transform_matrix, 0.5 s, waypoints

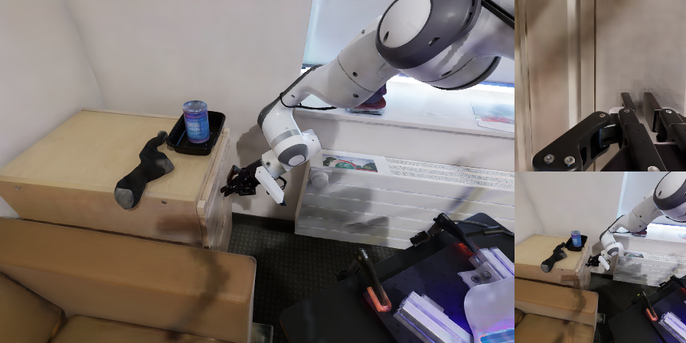R 638 246 -142, 21 80 -57, 29 50 82, 18. Camera 67 422 480, 67 -34 -66, -42 -91 5
matrix: -0.933 0.288 0.214 0.638 0.338 0.502 0.796 0.246 0.122 0.815 -0.566 -0.142; gripper: 0.018

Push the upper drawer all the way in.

matrix: -0.933 0.279 0.226 0.632 0.340 0.489 0.803 0.196 0.114 0.827 -0.551 -0.093; gripper: 0.058
